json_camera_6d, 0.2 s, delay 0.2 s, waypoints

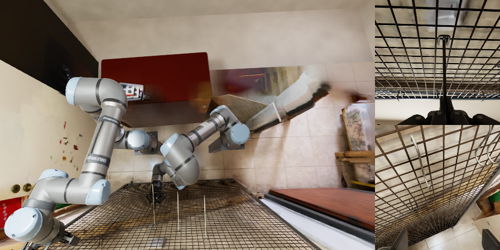R -481 438 734, -17 59 79, -94 -34 6, 88. L -190 471 1064, 5 53 -85, 100 -3 5, 4. Camera 2401, 0 -20 -98
{"right": {"position": [-0.481, 0.438, 0.734], "rotation": [-0.302, 0.735, -0.607, -0.939, -0.340, 0.055], "gripper": 0.088}, "left": {"position": [-0.190, 0.471, 1.064], "rotation": [0.001, 0.850, 0.527, 0.999, -0.029, 0.046], "gripper": 0.004}}

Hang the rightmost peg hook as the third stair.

{"right": {"position": [-0.481, 0.438, 0.734], "rotation": [-0.303, 0.735, -0.607, -0.939, -0.341, 0.056], "gripper": 0.088}, "left": {"position": [-0.189, 0.475, 1.085], "rotation": [0.005, 0.920, 0.393, 0.999, -0.023, 0.042], "gripper": 0.000}}
